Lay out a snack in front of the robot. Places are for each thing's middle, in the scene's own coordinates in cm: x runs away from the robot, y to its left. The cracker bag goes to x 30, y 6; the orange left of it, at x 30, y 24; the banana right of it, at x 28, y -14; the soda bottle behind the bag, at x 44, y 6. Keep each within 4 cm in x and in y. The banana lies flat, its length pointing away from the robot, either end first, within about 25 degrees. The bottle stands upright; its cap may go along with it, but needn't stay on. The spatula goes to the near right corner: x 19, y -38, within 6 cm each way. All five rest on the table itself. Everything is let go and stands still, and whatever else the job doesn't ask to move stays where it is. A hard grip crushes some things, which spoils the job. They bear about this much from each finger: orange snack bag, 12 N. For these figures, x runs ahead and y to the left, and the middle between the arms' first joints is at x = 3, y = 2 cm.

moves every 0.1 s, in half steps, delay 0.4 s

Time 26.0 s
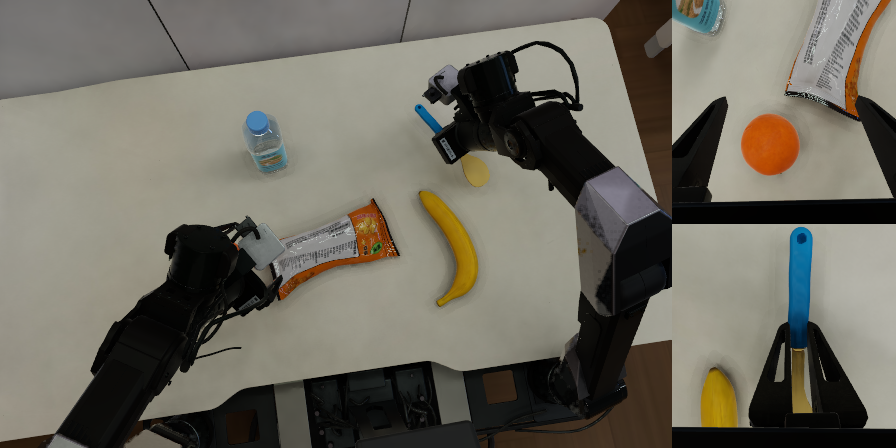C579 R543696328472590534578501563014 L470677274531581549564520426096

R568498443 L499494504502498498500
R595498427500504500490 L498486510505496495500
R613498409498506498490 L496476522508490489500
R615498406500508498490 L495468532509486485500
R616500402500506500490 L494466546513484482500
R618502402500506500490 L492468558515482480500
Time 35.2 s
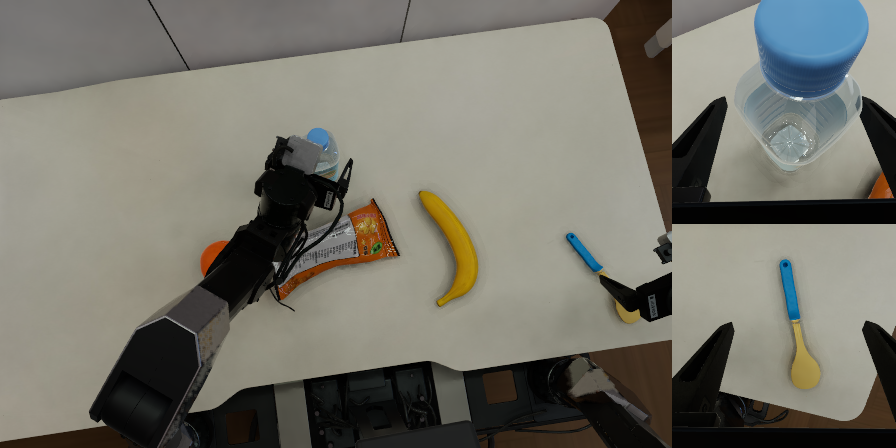C579 R607680270481584551591497540096 L493685316533547582593500462096

L419396413494488499500
L394426417492484501500
L381448425494482501500
L387476436494484501500
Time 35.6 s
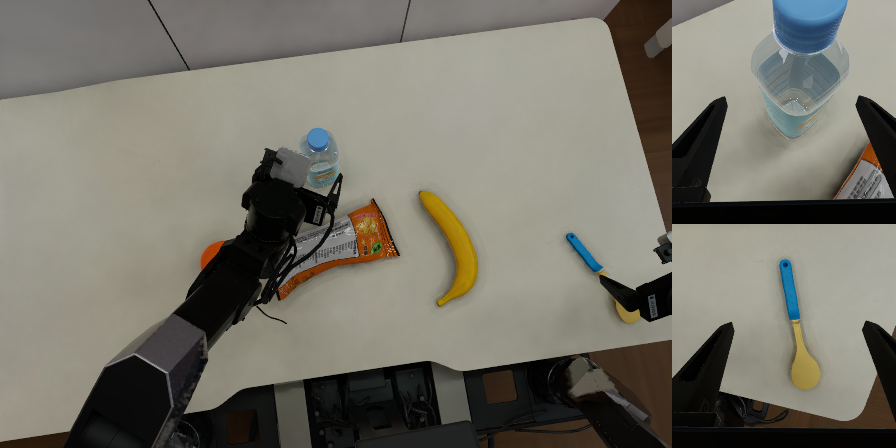C579 R607680270481584551591497540096 L488681309531551580593501463096

L400492445496486501500
L426500459498490502500
L446502469500492500500
L474494484
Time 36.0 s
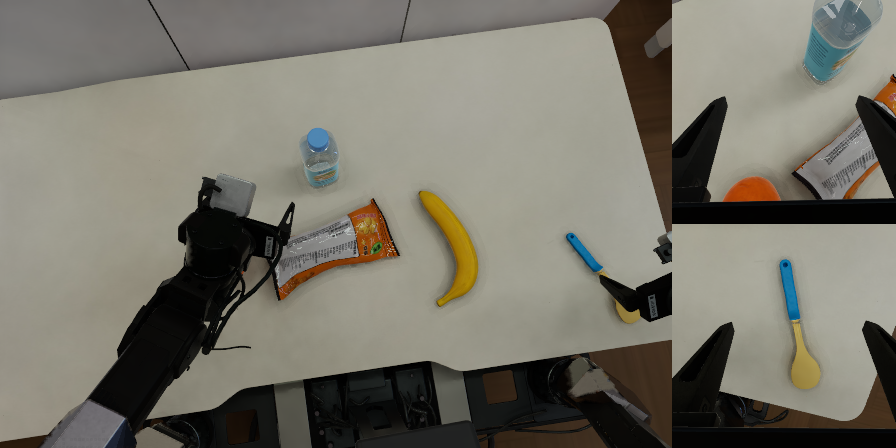C579 R607680270481584551591497540096 L468671292522560577596500472096

L489488492
L497482495
L497482495
L499484496
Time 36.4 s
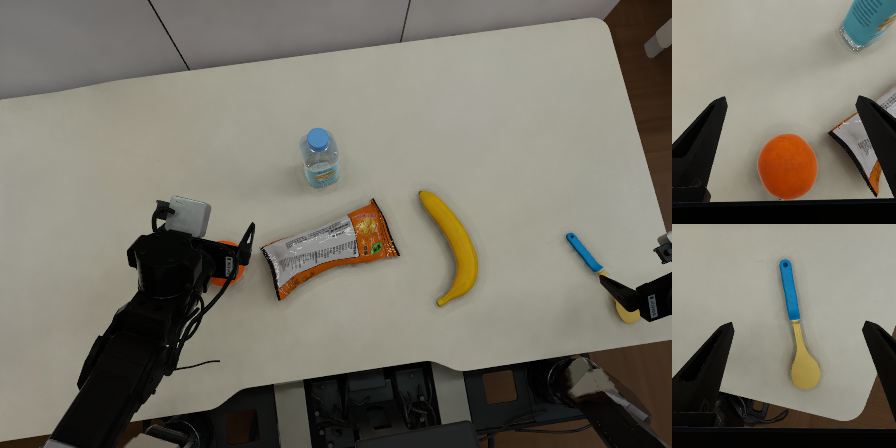C579 R607680270481584551591497540096 L456674286516565575598501478096

L499484496
L498488498
L498492500
L500496500
hold
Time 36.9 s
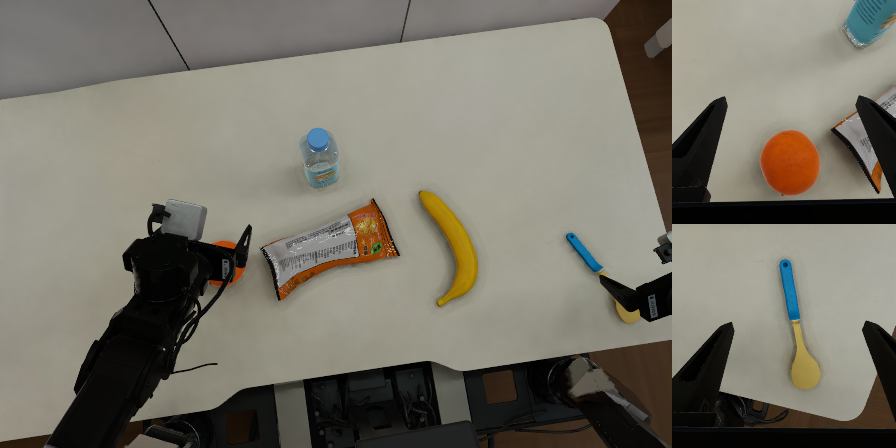C579 R607680270481584551591497540096 L455674285516564575598501479096

hold
hold
hold
hold
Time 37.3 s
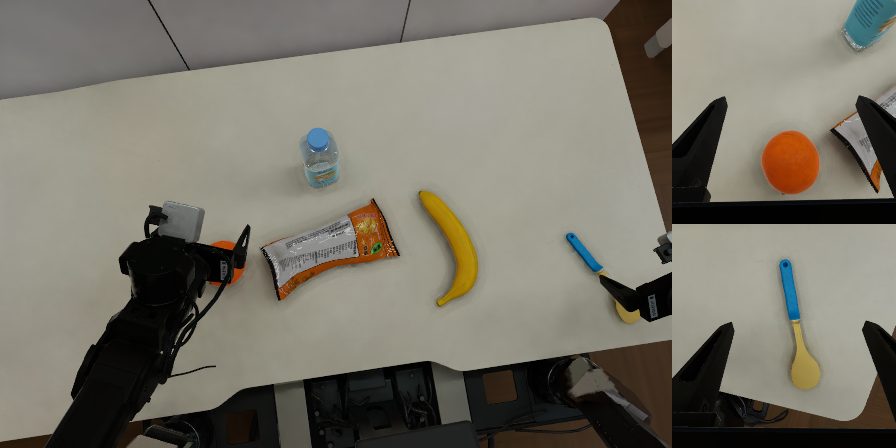C579 R607680270481584551591497540096 L455673285516563576598501479096

hold
hold
hold
hold
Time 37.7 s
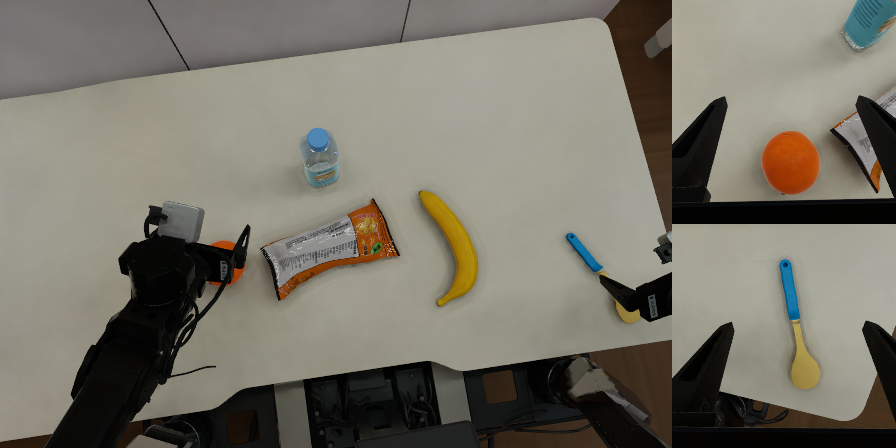C579 R607680270481584551591497540096 L455673285516563576598501479096

hold
hold
hold
hold
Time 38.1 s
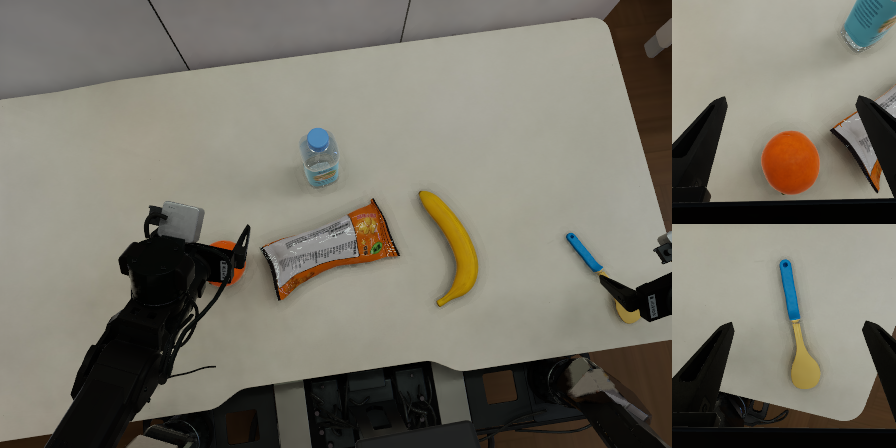C579 R607680270481584551591497540096 L455673285516563576598501479096

hold
hold
hold
hold
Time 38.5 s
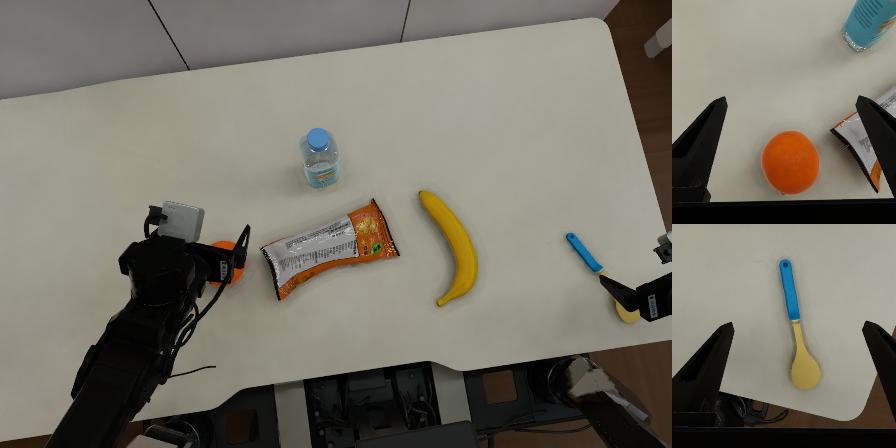C579 R607680270481584551591497540096 L455673285516563576598501479096

done
